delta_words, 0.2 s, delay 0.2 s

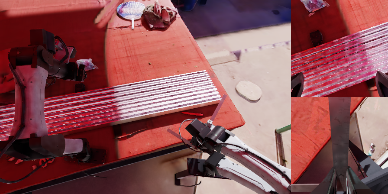R 289 772 184, 15 97 20, 83 -1 -56, 16. L -298 524 411, 6 89 46, 100 -2 -10, 98. Camera 839, 2 87 50, 100 -2 0

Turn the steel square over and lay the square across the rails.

R left 8 up 58 away 27 tipaway 14 ccw 6 tipright 5 close 16 L right 0
